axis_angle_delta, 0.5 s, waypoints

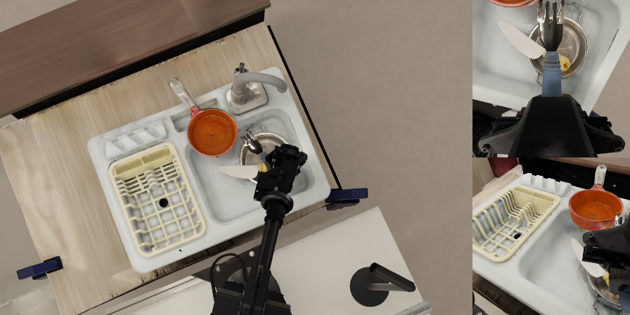R 166 -136 135, -1 -1 -100, 27 -96 1, 23. Camera 30 12 1444, 15 -7 -99, -41 -91 0

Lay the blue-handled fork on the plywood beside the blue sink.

position: 1.3 19.3 -0.4; rotation: 0.12 -0.05 -0.99 9.1; gripper: 0.0
